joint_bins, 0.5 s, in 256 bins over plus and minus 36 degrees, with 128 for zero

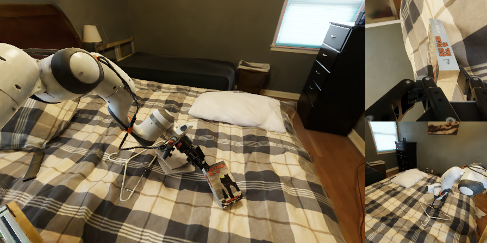R joints 23 66 -27 -84 -43 118 54, 629 -190 99, -13 -90 -43, 21 39 -90, 35. Camera 117 -403 695, 70 46 -55, 57 -82 3

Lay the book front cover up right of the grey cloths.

128 128 127 128 129 128 128 157
